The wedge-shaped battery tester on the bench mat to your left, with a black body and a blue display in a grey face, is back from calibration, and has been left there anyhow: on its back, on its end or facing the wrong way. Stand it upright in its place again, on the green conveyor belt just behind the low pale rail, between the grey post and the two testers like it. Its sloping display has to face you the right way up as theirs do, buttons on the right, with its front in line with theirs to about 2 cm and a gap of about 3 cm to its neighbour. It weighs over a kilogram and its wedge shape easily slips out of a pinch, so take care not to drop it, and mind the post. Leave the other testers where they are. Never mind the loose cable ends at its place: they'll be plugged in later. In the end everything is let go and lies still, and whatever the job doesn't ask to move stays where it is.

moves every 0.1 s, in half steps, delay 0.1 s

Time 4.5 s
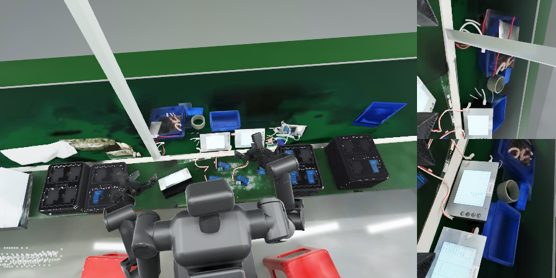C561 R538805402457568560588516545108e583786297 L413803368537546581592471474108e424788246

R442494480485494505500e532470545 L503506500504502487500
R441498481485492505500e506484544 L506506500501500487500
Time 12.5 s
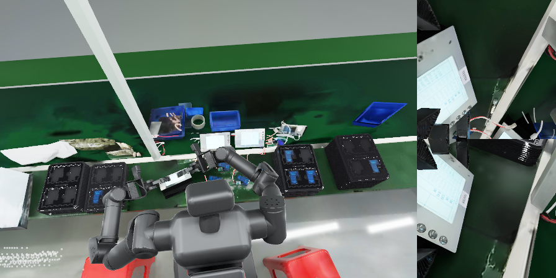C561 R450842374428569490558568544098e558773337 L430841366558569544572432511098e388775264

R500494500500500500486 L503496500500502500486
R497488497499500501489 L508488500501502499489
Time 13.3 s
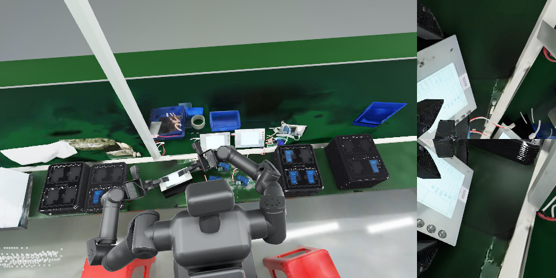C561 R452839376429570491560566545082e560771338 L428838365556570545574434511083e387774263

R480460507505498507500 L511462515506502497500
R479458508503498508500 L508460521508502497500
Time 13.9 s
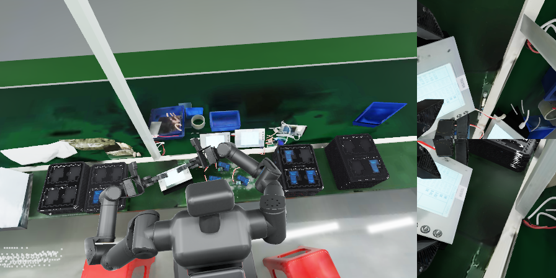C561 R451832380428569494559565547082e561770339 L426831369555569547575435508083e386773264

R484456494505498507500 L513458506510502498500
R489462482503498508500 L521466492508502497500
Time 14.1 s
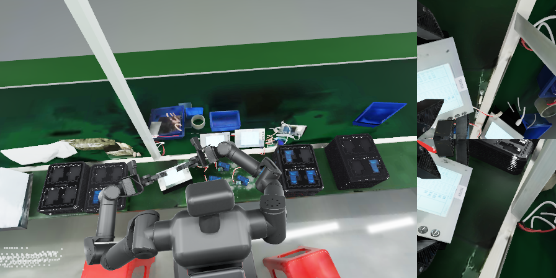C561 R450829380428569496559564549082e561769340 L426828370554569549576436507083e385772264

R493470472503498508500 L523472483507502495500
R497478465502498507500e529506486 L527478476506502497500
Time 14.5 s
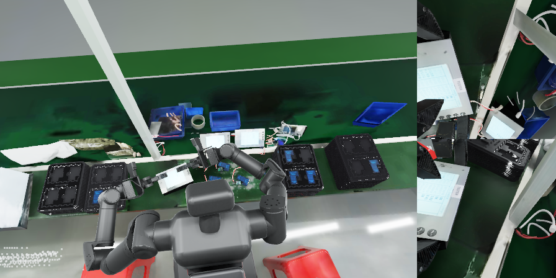C561 R452825378426567499557564551082e566770337 L427824367553568551577436505083e386772258

R499488456 L528488472506502497500
R501492457500496503500 L528490472504502496500
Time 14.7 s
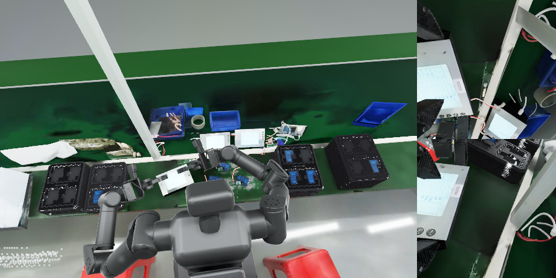C561 R452824375425567500557564552082e569771336 L428824365552567552578437503083e387772255

R501496457500498506500 L530494470504504496500
R500500459 L528498472504504496500
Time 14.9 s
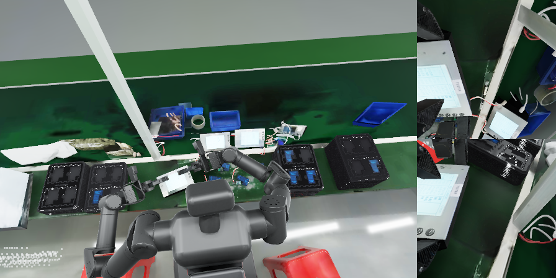C561 R453824373425566501557563553082e571772334 L429823362552567553578437503083e388772252

R498502458499496504500 L528500472
R495504463 L526500478
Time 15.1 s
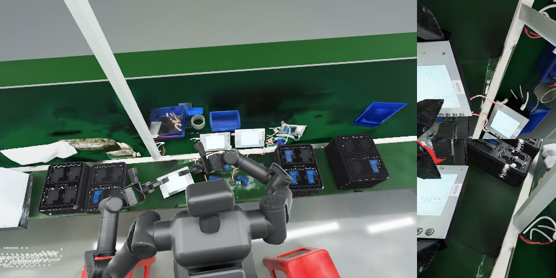C561 R454823372424565502556563553082e573772332 L430823361552566555578437501083e390772249

R497506465 L525502479
R497508465 L525502479501504496500
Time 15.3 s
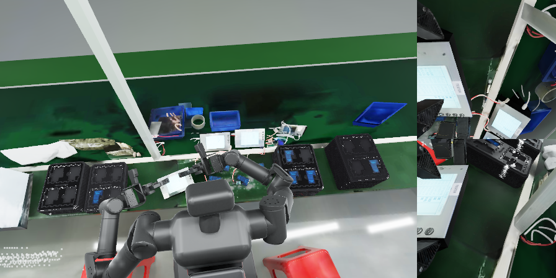C561 R455823371424565503556563554082e574773331 L430823359552566555578437501083e390772248

R498508463499496501500 L526502478e518506481
R496506469 L523502483
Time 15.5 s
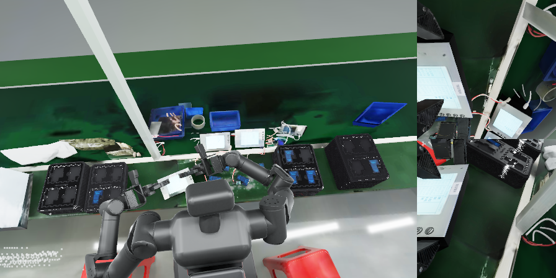C561 R455824369424565503556563554082e575773331 L431823358552565555578438501083e391772246

R496508469496496502514 L523502483498504496504
R497508468 L523502483
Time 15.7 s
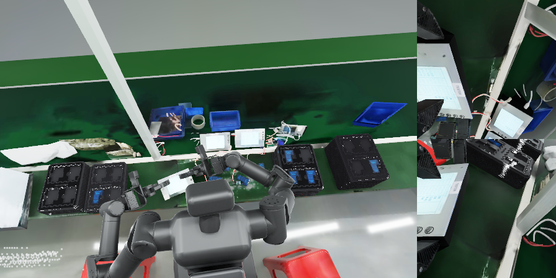C561 R455824368424565503555563555084e576774330 L431824358552565555578438501084e392772245

R500508473497496500515 L519502485501502496517
R502504489500498500508 L510500492500502497514
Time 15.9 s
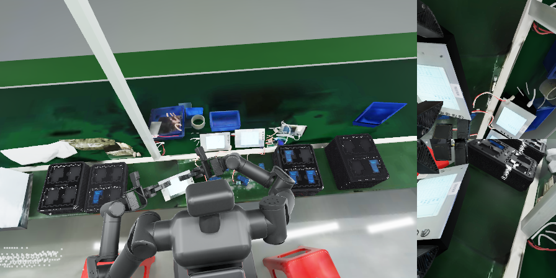C561 R455824365423564501554564554095e576774329 L433824356553565555577437500088e393772245

R504502498500500500510 L501498496500500500518
R504502501500500500508 L499500499500500500511
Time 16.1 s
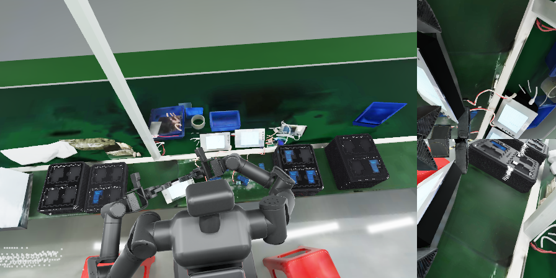C561 R455825364423564500554564555100e576774329 L434824355554564554577436500099e393772244

R504502501500500500506 L499500499500500500507
R503502503
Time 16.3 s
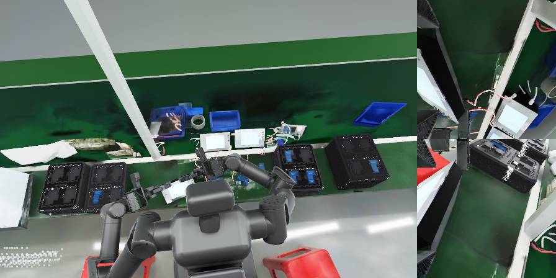C561 R455825364423564500553564555106e576774329 L434824355554565555577436500106e393772244

R503502503
hold
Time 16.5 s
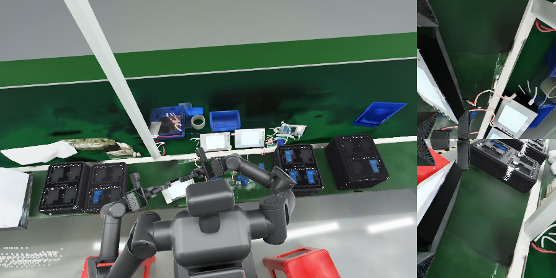C561 R455825364423564500554564555108e576774329 L434824355554564555577436500108e393772244

hold
R507498504 L496496496500502500500
R513496506 L490492493499504501500
R529484513500502500500 L480484492499510507500
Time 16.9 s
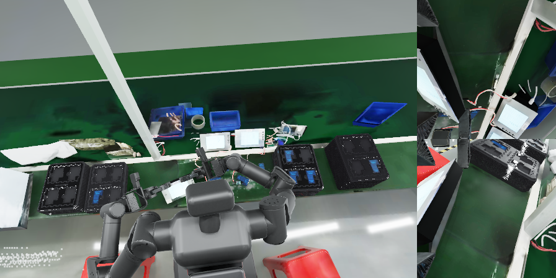C561 R456825365423564500554564555108e577774329 L433823355554564554577436499108e392771244

R540474518500504500500 L476478491499514510500
R554468527501512499500 L481480497499520510500
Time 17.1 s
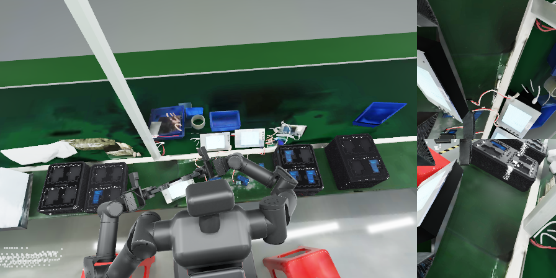C561 R459823366423564501554564554108e580773328 L431822353554566551578438497108e390769245

R559464527501516499500 L492486500498522511500
R546470518500514500500 L494490503498518511500
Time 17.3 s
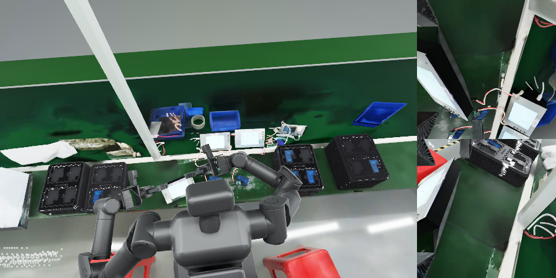C561 R465820369424565504557564552108e584771327 L430820353556569547580441491108e386767248

R545470519500516500500 L503494506498518511500
R549464520501520501500 L507500507498522514500e454462547
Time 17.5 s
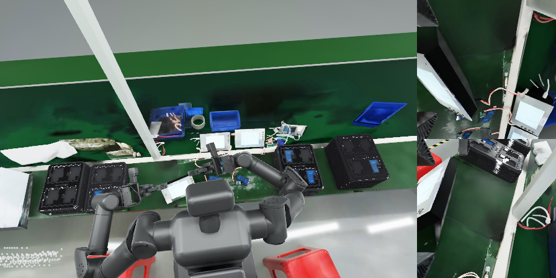C561 R469817371424565509560564548108e588770325 L429819353556571543582444487108e382764252

R551466522501520501500 L510500507499522513500e454456547
R550466519500520500500 L510500504498522511500
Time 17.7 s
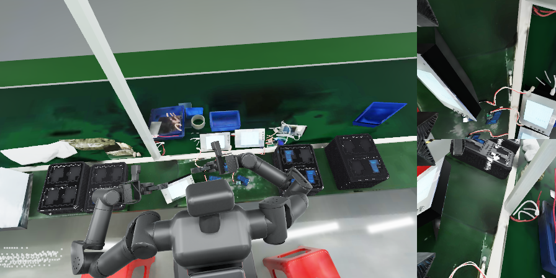C561 R474813373425564515563564544108e593768323 L430819354555574538583448481108e378761256

R555462520500522500500e535490467 L510502504496524513500
R552464520500520500500e531490469 L507498507498522514500
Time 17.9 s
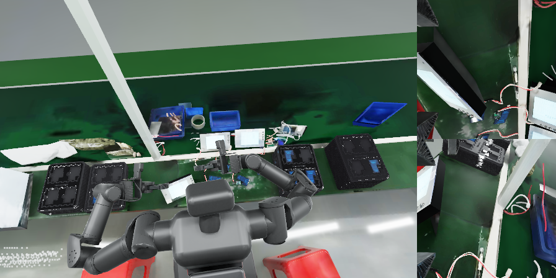C561 R479809375426564520566564540108e596767320 L431820354555577533583451475108e374758261

R550464519499520501500 L510498509496526516500
R551462522500520500500 L513500509496530516500e475460578
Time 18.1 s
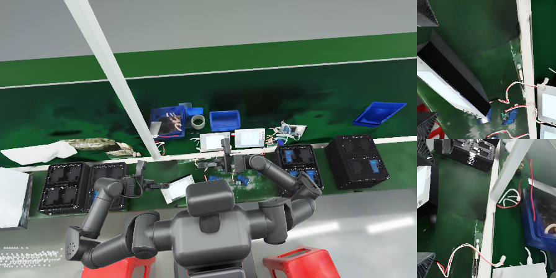C561 R485805377428564525569564534108e600766317 L432820354554580527584455469108e372755267

R536476514500514500500 L508496510501520511500e481464553
R522486506500508500500 L506498508499520513500
